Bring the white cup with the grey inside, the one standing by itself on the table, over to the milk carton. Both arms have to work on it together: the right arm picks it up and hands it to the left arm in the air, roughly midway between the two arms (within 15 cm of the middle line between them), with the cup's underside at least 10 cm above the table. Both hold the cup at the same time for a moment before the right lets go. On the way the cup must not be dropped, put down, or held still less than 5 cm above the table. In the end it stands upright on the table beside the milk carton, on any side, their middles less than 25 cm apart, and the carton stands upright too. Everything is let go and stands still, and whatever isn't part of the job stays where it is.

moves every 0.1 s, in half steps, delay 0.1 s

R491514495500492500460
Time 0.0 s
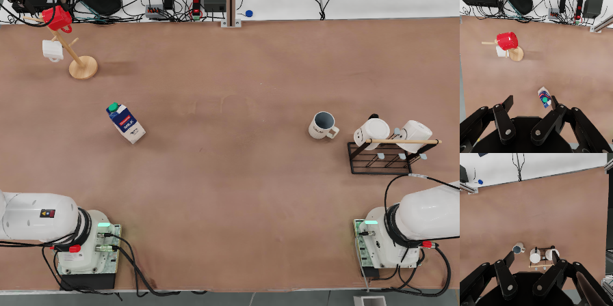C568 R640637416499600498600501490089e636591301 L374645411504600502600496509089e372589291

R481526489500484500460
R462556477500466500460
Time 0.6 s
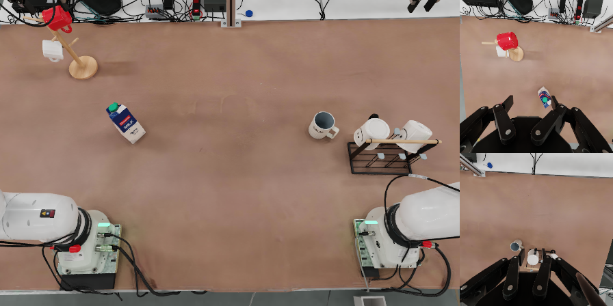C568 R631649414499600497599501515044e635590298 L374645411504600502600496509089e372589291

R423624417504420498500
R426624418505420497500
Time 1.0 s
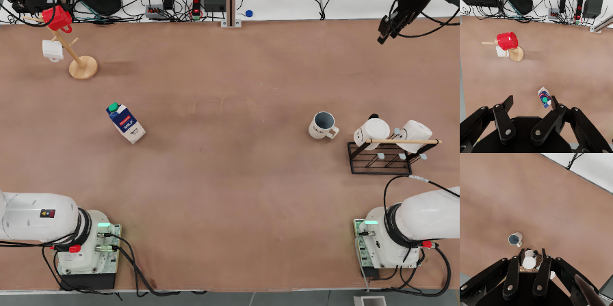C568 R617668406499600497585502553044e634589290 L374645411504600502600496509089e372589291

R431620427505420497500
R431620429505420497500
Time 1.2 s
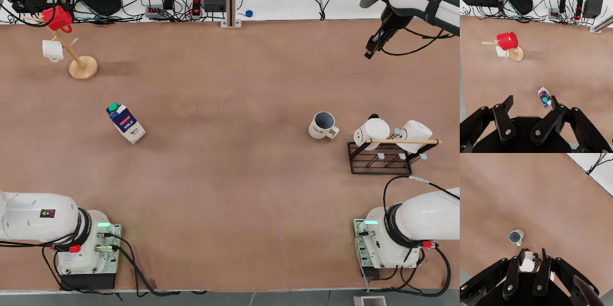C568 R610678401499600498572502569044e633588287 L374645411504600502600496509089e372589291

R433618433506420499500
R434620434504418500500
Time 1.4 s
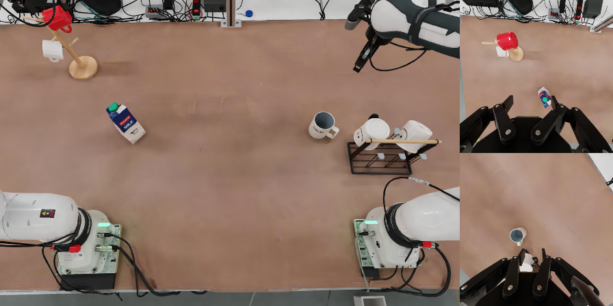C568 R604688397500600498556502583044e633588286 L374645411504600502600496509089e372589291

R436620438504418500500
R441624444504420500500
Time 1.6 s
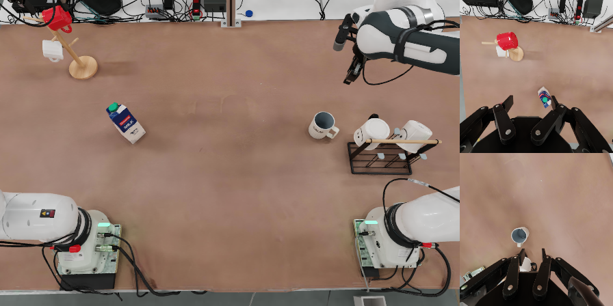C568 R598698392500600499538502593044e632588286 L374645411504600502600496509089e372589291

R443632452502420499500
R456624466502430499500
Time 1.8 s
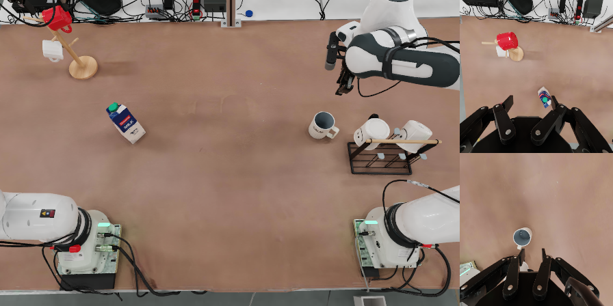C568 R593707388500600499518501598044e631589287 L374645411504600502600496509089e372589291

R468612476502438499500
R486582489502454499500
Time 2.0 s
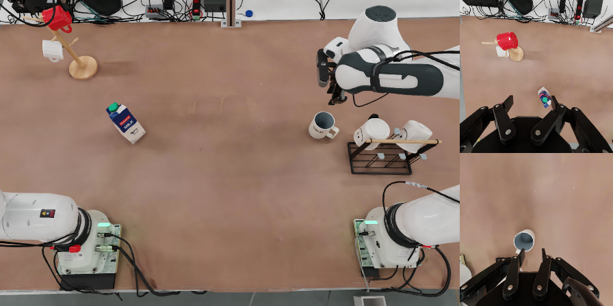C568 R589717385499600499500501600044e629589290 L374645411504600502600496509089e372589291

R496556497502468499500
R503526501502480499500
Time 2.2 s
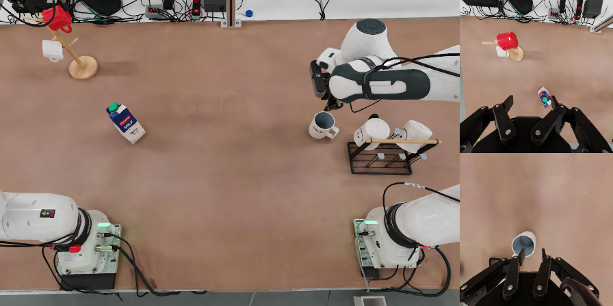C568 R587724384499600499489501599044e628590294 L374645411504600502600496509089e372589291

R505508502504488498500
R505498502504492498500
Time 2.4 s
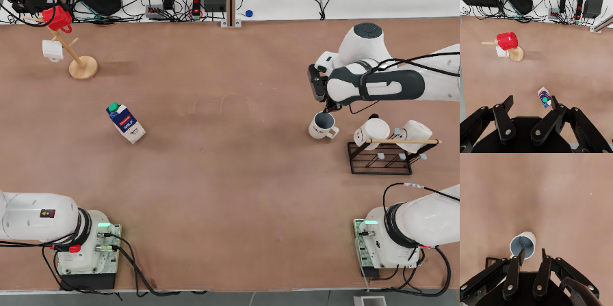C568 R587726384499600499485501599044e627591296 L374645411504600502600496509089e372589291

R505494502504494498500
R504496500
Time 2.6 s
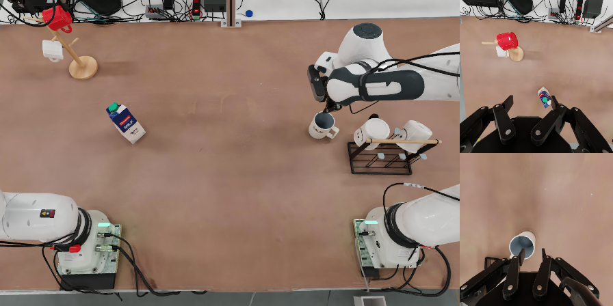C568 R587726384499600499484501599044e627591296 L374645411504600502600496509089e372589291

R504496500
R504496498
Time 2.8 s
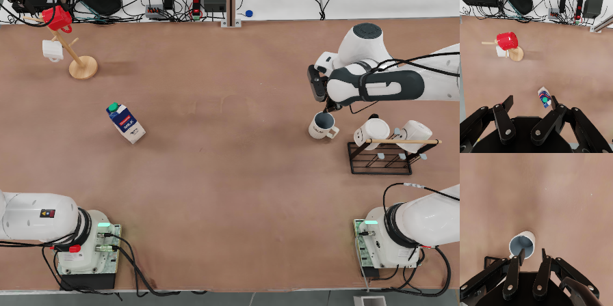C568 R587726384500600499483501599044e627591296 L374645411504600502600496509089e372589291

R504496498
R504496496
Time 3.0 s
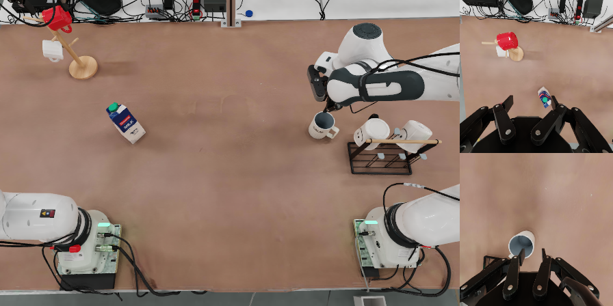C568 R587726385500600500482500598044e627591296 L374645411504600502600496509089e372589291

R504496496
R502496495
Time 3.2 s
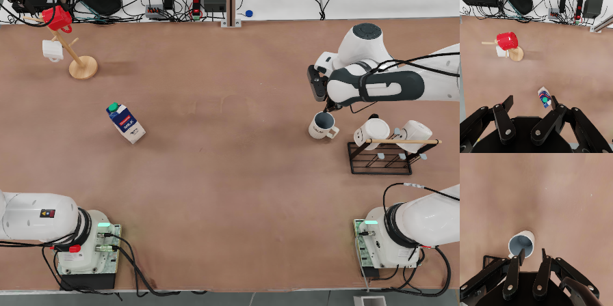C568 R587726385500600500482500598044e627591296 L374645411504600502600496509089e372589291

R503496496
R501496497
